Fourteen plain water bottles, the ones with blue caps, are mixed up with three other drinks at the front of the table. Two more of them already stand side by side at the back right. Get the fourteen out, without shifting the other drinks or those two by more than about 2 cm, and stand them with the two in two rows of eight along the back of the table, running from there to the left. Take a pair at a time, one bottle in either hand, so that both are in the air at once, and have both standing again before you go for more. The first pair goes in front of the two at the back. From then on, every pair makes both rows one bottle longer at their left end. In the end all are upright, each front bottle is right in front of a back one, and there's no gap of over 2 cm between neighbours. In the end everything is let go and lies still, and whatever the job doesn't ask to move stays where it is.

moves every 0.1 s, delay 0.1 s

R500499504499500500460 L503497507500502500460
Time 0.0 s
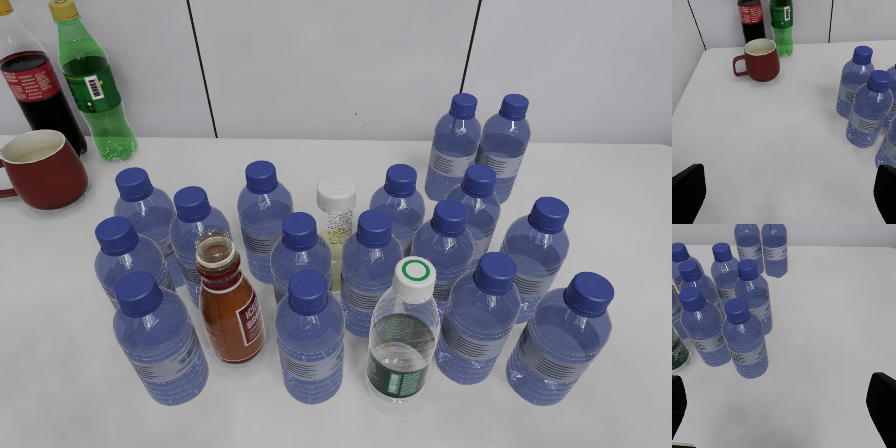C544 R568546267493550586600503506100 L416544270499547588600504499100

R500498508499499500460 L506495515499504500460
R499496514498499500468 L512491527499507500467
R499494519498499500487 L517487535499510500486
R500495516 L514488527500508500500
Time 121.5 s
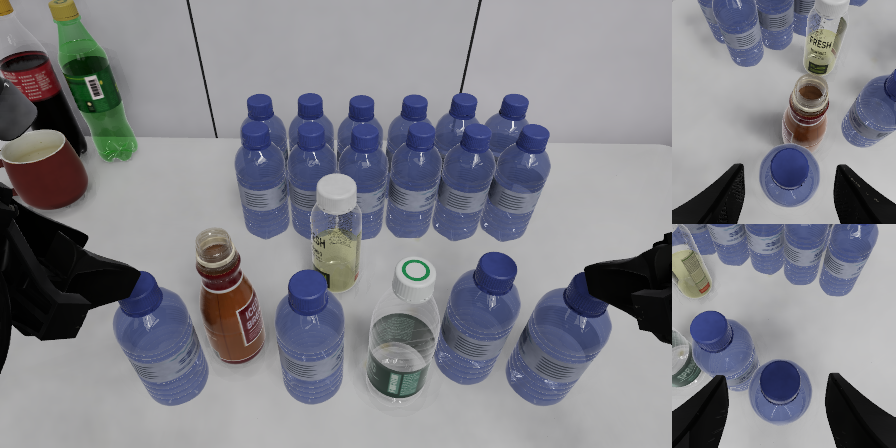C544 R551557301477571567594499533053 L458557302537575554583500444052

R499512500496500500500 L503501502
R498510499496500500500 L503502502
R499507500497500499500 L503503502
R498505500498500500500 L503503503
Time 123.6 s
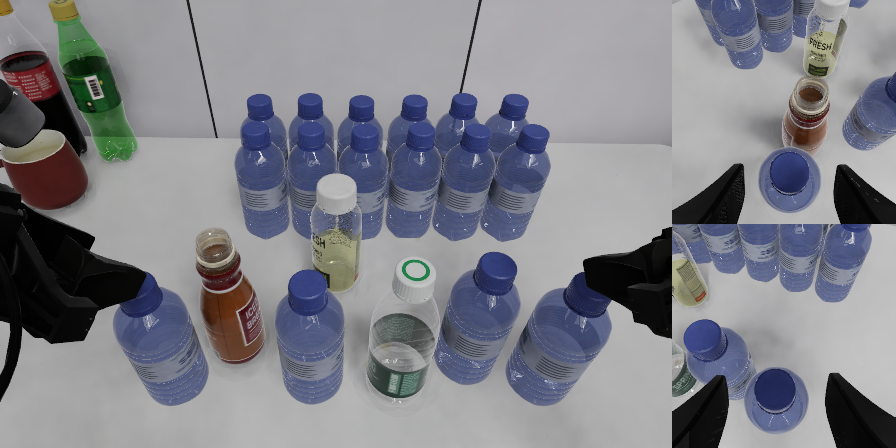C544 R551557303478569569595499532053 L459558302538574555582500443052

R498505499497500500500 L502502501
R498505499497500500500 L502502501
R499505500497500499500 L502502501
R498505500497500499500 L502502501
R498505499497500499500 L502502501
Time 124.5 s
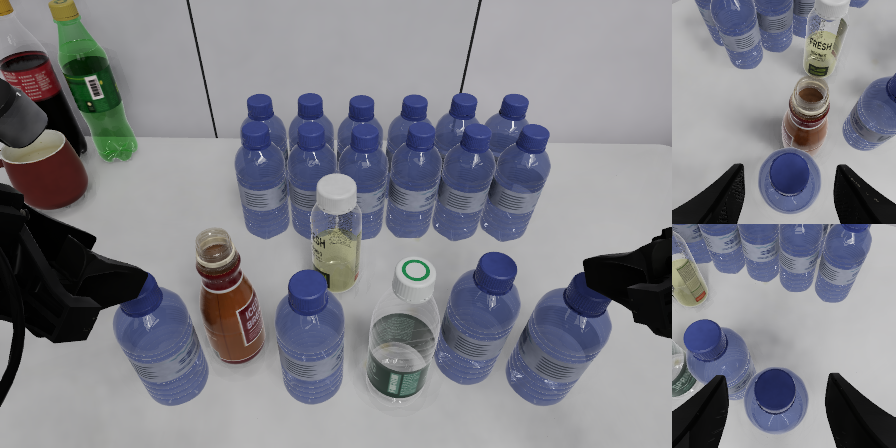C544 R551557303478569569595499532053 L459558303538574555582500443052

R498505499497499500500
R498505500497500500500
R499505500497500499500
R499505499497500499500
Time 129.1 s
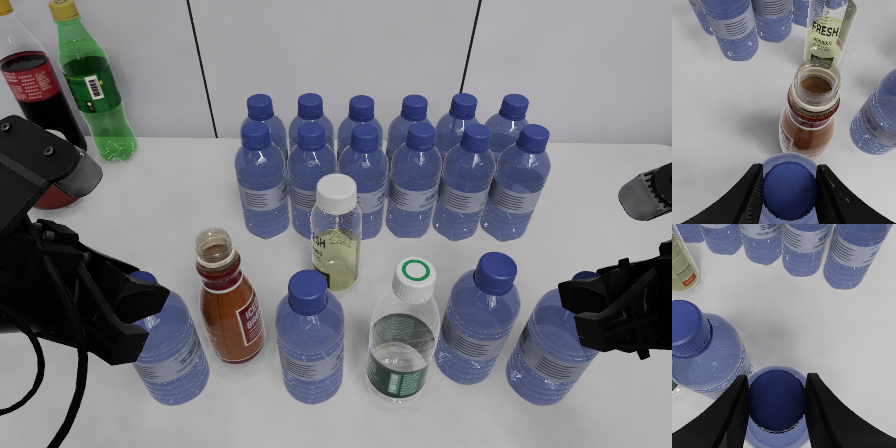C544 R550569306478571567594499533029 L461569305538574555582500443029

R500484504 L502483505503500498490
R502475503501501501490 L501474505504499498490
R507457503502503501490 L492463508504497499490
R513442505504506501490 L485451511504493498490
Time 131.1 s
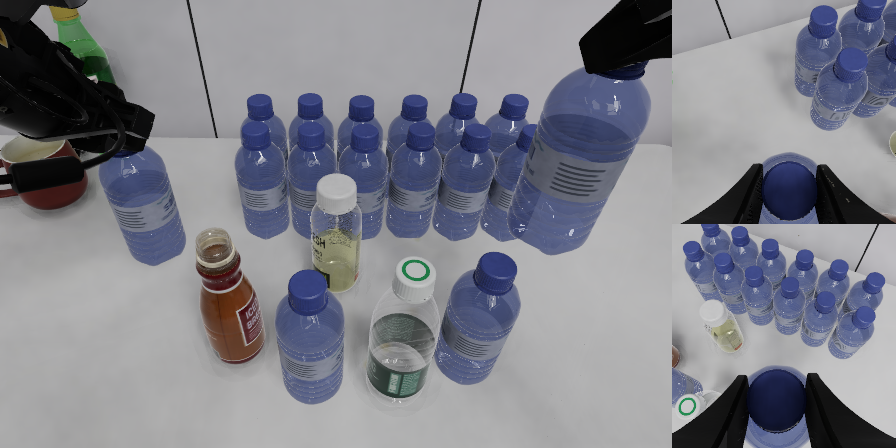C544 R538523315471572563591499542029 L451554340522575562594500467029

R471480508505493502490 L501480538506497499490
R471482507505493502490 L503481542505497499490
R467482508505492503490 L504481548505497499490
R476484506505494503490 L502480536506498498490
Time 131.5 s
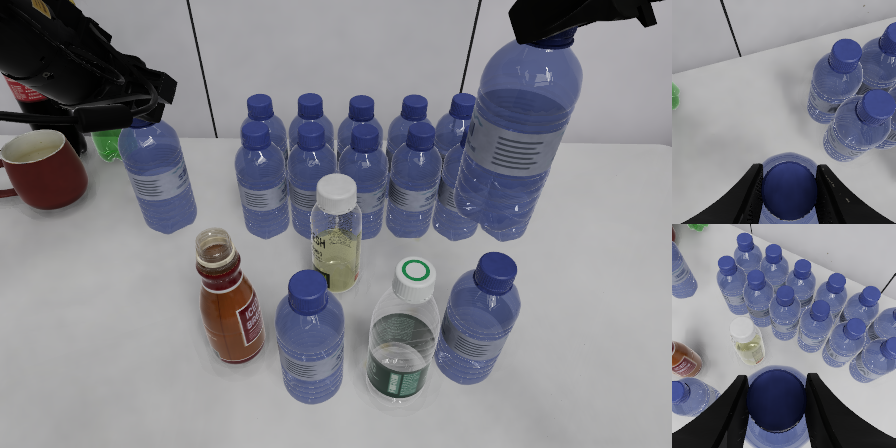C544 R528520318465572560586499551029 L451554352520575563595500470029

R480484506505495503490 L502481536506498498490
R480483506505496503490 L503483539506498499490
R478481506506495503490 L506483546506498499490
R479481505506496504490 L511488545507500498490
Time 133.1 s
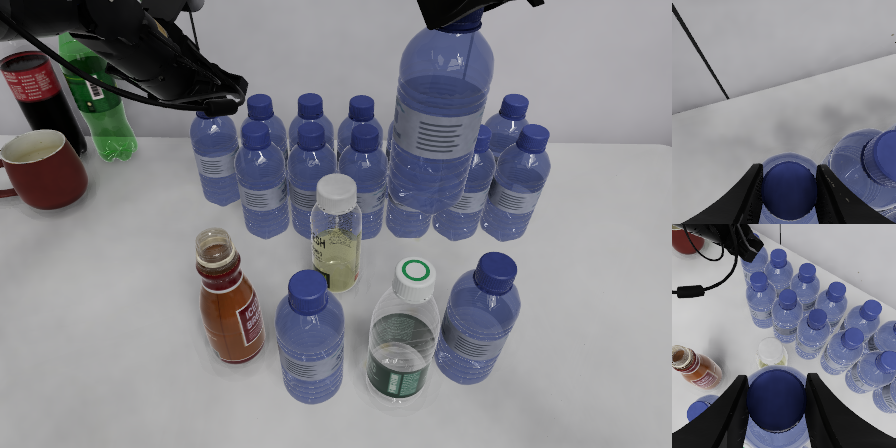C544 R516520321460572557582499558029 L459569378520575563595500470029

R498494500503500502490 L505496502502501500490
R498495500502500501490 L505499501501501500490
R498493501503500502490 L505500500
R498492501503499502490 L504499500
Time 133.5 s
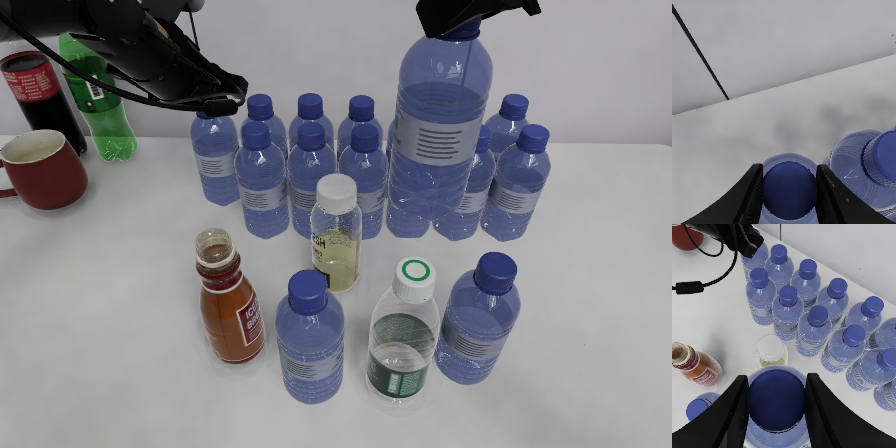C544 R516521321460573556581499558029 L459569378520575563595500470029

R498491500503499502490 L504499500
R498491501503500502490 L504499500
R498491501503500502490 L504499500
R499491501503500502490 L504499500
R498490500503499502490 L504499500
R498490500504499502490 L504499500
R499490500504500502490 L504499500
R499490500503500502490 L504499500
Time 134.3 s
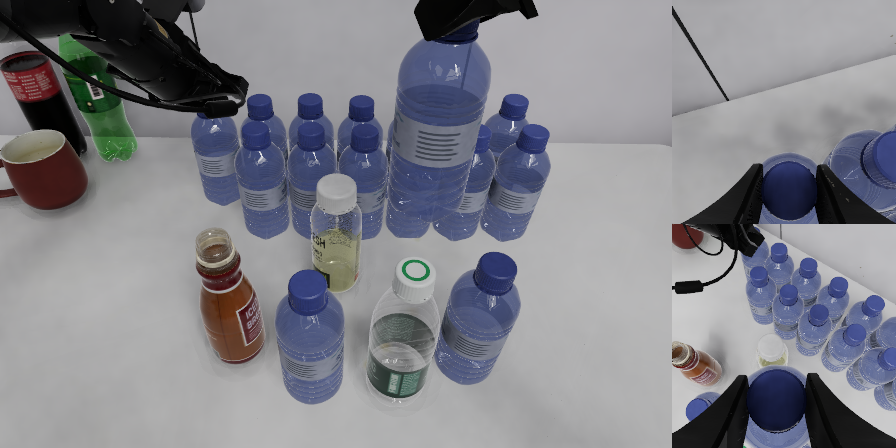C544 R516521321460573556581499558029 L460569378520575563595500469029

R498489500503500503490 L503499500
R498489500504499502490 L502499500
R498489500504500502490 L502499500
R499489500504500502490
R498489500503500503490
R499489501504500502490
R499489501504500502490
R499489501504500502490
R499489501504500502490
R499489501503500502490
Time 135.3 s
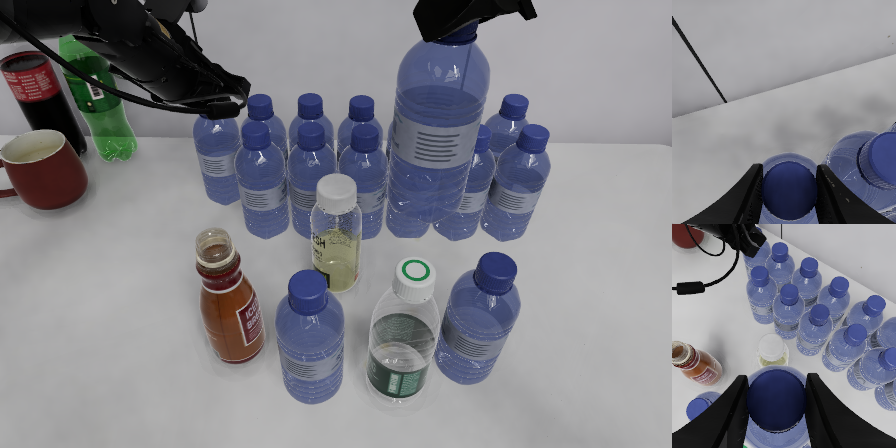C544 R516521321460573556581499558029 L460569379521575563595500469029

R499489501504500502490
R499489501504500502490
R499489501504500503490
R499489501504500502490
R499489501504500502490 L499497499499499500524
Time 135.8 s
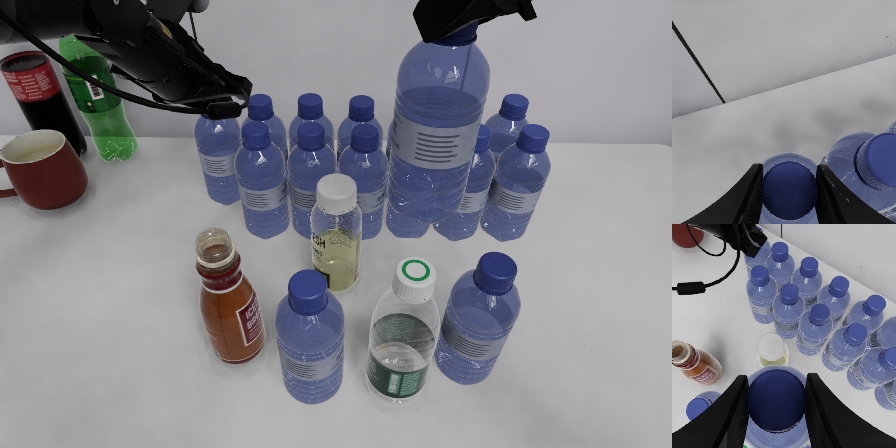C544 R516521321461573556581499558029 L461569379521575563595500469029

R499489501504500503490 L499493499499499500524
R499489501504500503490 L497486494499500500518
R499489501504500502490 L494480489
R499488501504500502490 L492474478
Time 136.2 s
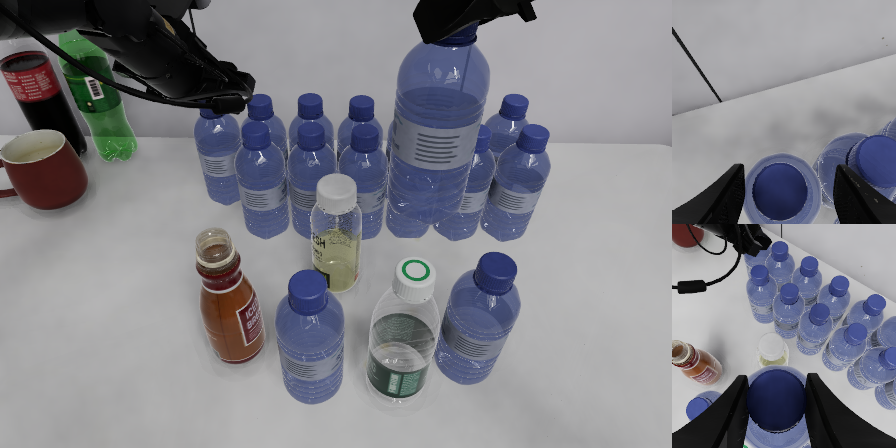C544 R516522321461573556581499558029 L461567377521576562595499469052

R499488501504500503490 L492469469501501501500
R499488501504500503490 L494476470
R499488501504500502490 L498484465500503501500
R499488501504500502490 L499490461499504501500
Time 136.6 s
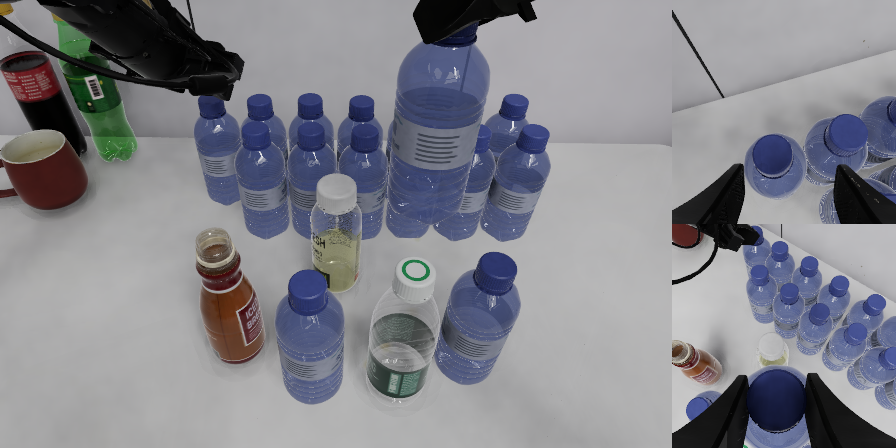C544 R516522321461573556581499558029 L461559370522575563595499468052

R499488501504500503490 L501491456499505502500
R499488501504500503490 L501491467501504501500
R499488501504500502490 L503491468502505501500
R499488501504500502490 L504493465502505500500
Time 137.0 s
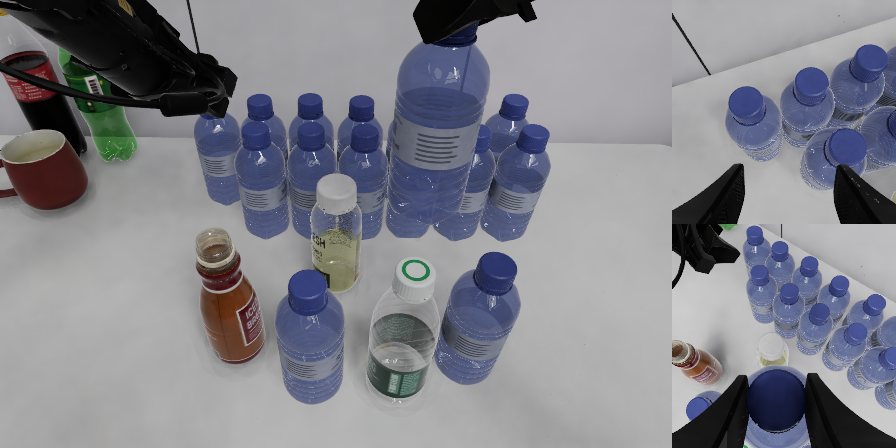C544 R516522321461573556581499558029 L463557357524576560593499464052

R499488501504500503490 L506494459502506501500
R499488501504500503490 L504494467502505501500
R499488501504500502490 L504495467502506500500
R499488501504500502490 L504496464502506500500
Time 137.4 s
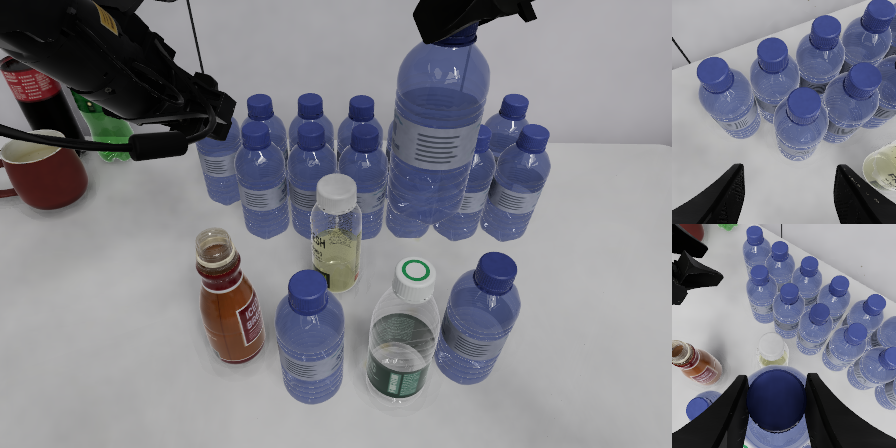C544 R516522321461573556581499558029 L466555345528576559591499458052

R499488501504500503490 L506497459502507500500
R499488501504500503490 L505497467502506500500
R499488501504500502490 L504497467502507501500
R499488501504500502490 L505497464502508501500
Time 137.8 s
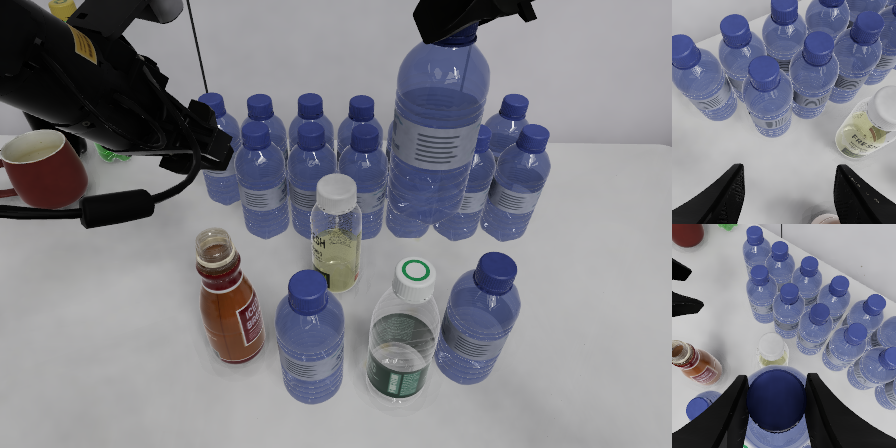C544 R516522321461573556581499558029 L469555333533576557587499451052

R499488501504500503490 L507498459501509501500
R499488501504500503490 L503498471501506500500
R499488501504500502490 L503499471501507501500
R499488501504500502490 L504500466501508501500
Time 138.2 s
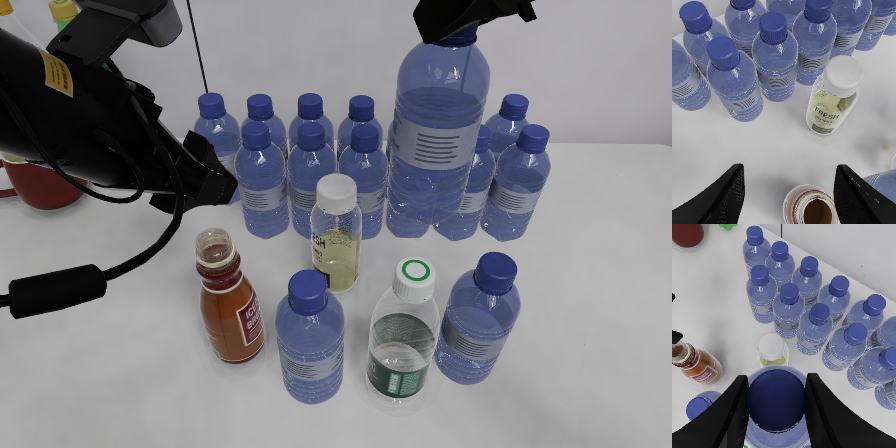C544 R516522321461573556581499558029 L472554322538575554583499444052

R499488501504500503490 L503500470501507501500
R491489503504498503490 L502501470501508501500
R483490505504497503490 L502501468501508501500
R469491509504495503490 L503502467501509501500
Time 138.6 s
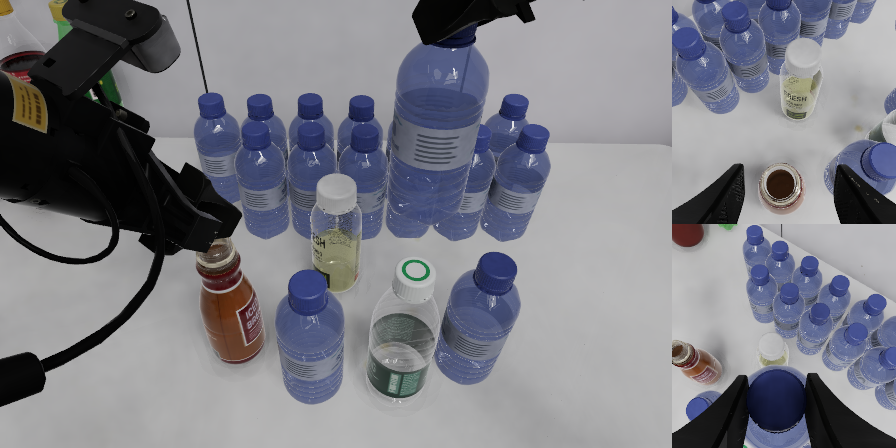C544 R515522321461573555581499559029 L475554312543575551578499437052

R460490511505493503490 L503502469501509501500
R467488510505494504490 L499502480500506502500
R467488510505495504490 L498502484500504502500
R464489511505495504490 L497502486500504502500
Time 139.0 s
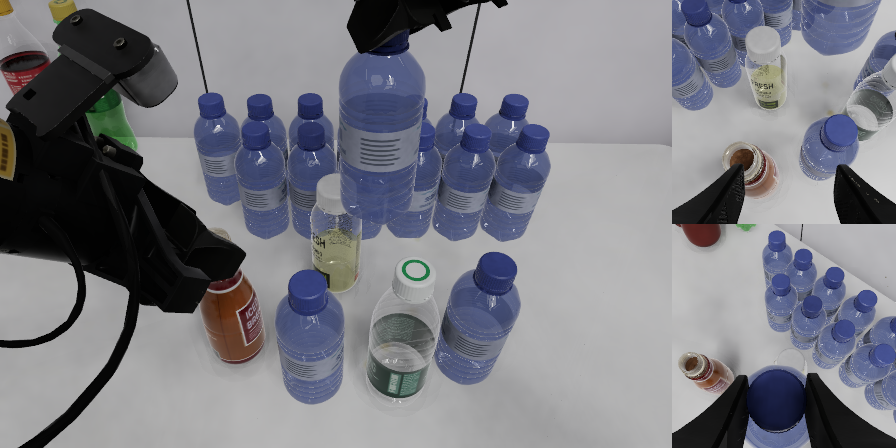C544 R505524324458574552577499563029 L477553304547574548572499431052

R457490512505494504490 L498503485500504502500
R455493513505494504490 L497503487500504502500
R455494515505494505490 L496503488500503502500
R456494515505495505490 L496503489500503501500
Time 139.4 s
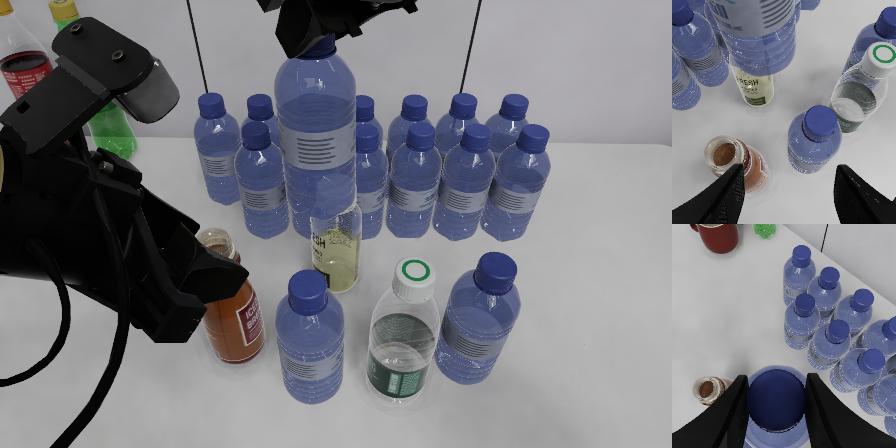C544 R491528329454574549573499569029 L479553300549574545569499427052

R468490511505496505490 L496503492
R469492511505497505490 L495503493
R468495513505497505490 L496503493501502502500
R462498515506497505490 L496503492
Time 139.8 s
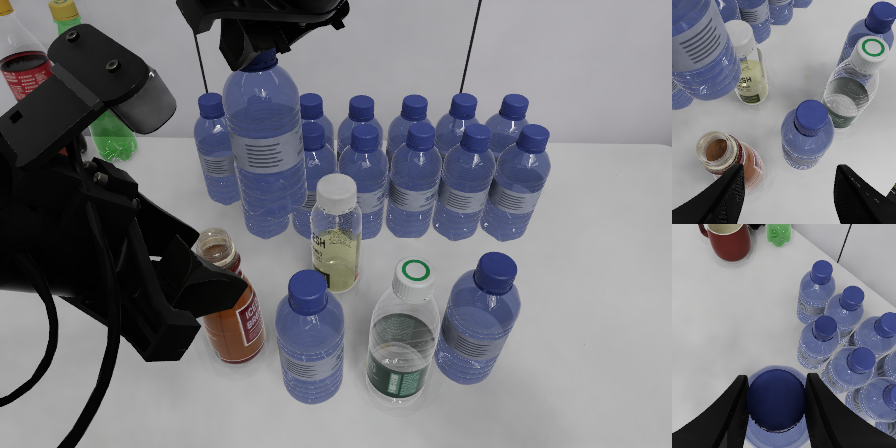C544 R482532333453574548571499571029 L479553298550574545567499426052

R471495511505497505490 L495503494
R472497512505498505490 L495503496500501501500
R472498515505498506490 L495503496
R468501518506498506490 L495503495
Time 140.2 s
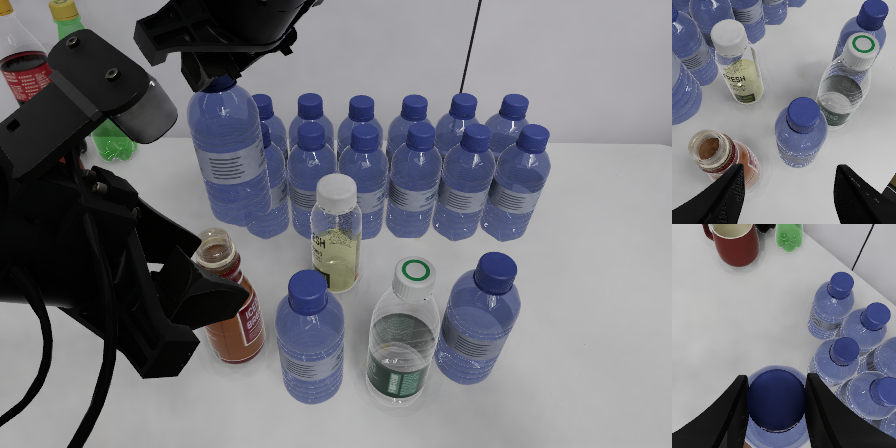C544 R472539338452574547569499573029 L479553297550574544566500425052

R475496513506498506490 L495502496
R475497513505498505490 L495502496500501501500
R473498516505499505490 L495502496
R470501519505499506490 L495503496
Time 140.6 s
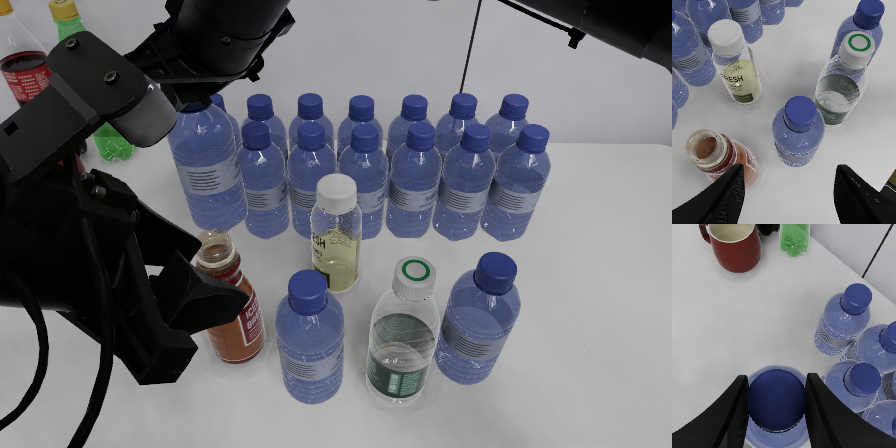C544 R465546343451573547568499573029 L479553296551574544566500425052

R473508521505499505490 L495503495500501501500
R477511522504500504490 L495503495
R484502517504500504490 L495503496
R496499520504502504490 L495503497
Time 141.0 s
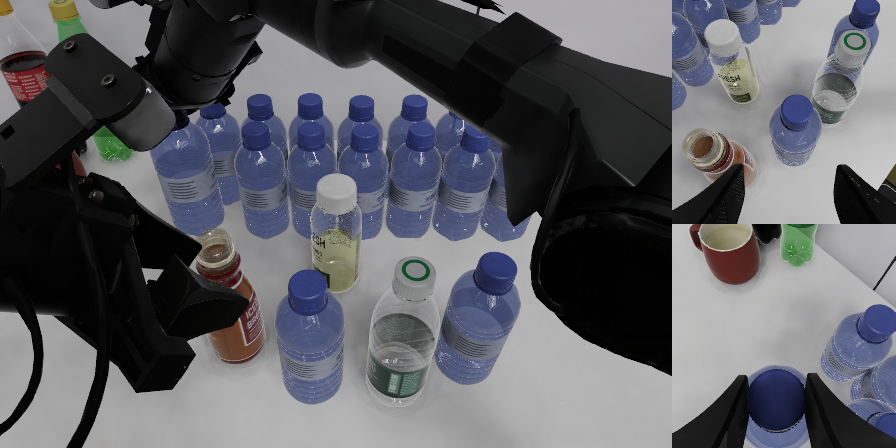C544 R457556350450573547568499573029 L480553295551574544565500424052

R506498526504504504490 L494503497500501502500
R507492524505504505490 L494503497
R510493526505504505490 L495503497
R510492525506504506490 L495502497
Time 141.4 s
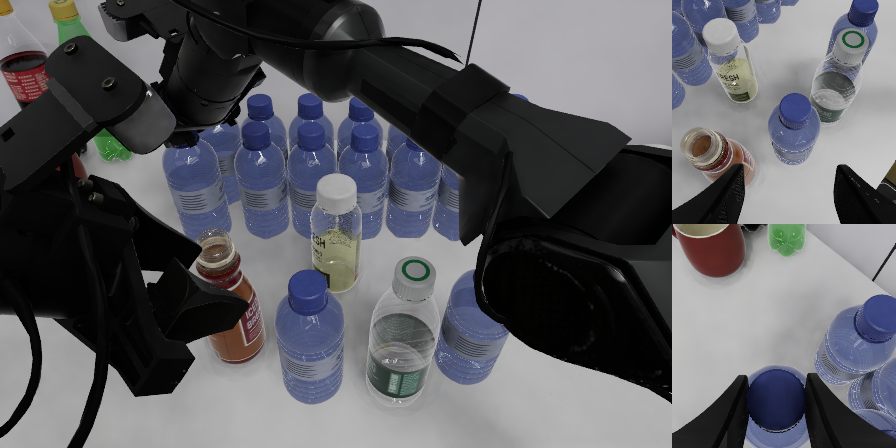C544 R458564355452574548570499571029 L480553295551574543565500424052

R507490520506503505490 L495502498
R503492514505502504490 L494502498
R500491510504501504490 L495502498
R499491508504501504490 L495502498
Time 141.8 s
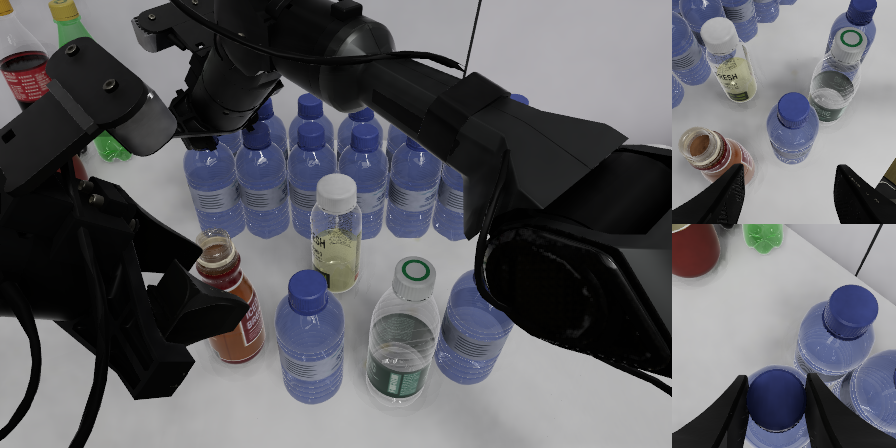C544 R461568360453573550572499569029 L480553294551574543564500424052

R499491507504500503490 L495502498
R499490506503500503490 L494502498
R500493505 L494502499
R501496504502500501490 L495502499
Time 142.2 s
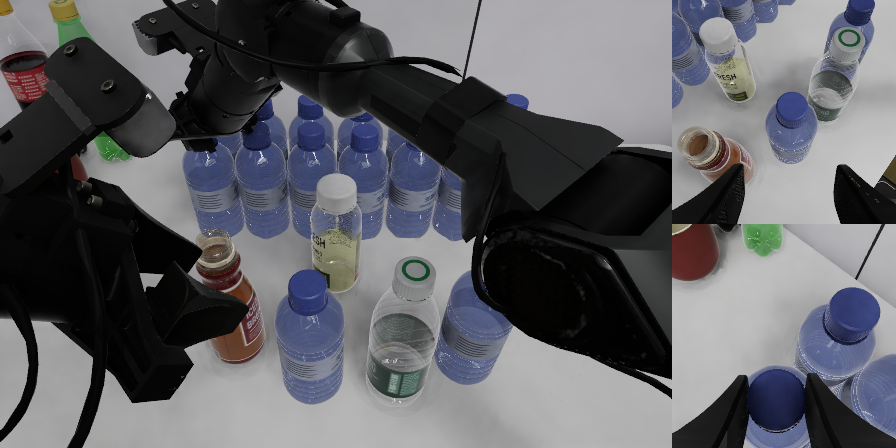C544 R460569361452572551572499569029 L480553294551574543564500423052

R501499503501500501490 L495503499
R501501503500500500490 L495503499
R502502503 L495503500
R502502502 L496502500
